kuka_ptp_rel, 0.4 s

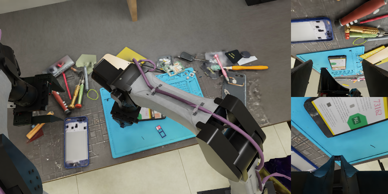R joints 44 119 91 -57 0 71, 268 75 55, 7 7 -99, -46 -88 -10, 10. L joints 15 105 83 -68 9 -70, 329 256 104, 3 -16 -99, 100 -8 5, 86. Camera 50 38 809, 36 -5 -93, -13 -99 0

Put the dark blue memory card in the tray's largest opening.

R: PTP_REL {A1 0.01, A2 0.13, A3 0.06, A4 -0.08, A5 0.01, A6 0.01}
R: GRIP(7.0)
L: GRIP(86.9)
